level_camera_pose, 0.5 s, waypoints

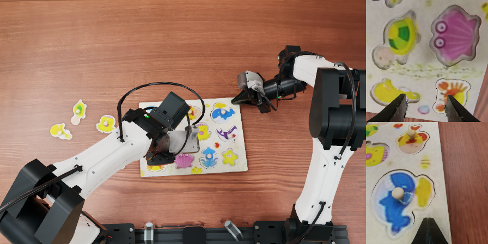R 146 859 363, -83 55 -7, -4 8 100, 0. L -59 817 211, 7 99 10, 10 9 -99, 36. Camera 880, -1 94 33, 100 1 0
R536715341417555493496508600000 L485704303507599510510509401036

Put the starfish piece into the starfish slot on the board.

R538721338423563488496513599000 L469702304506598517521516403036
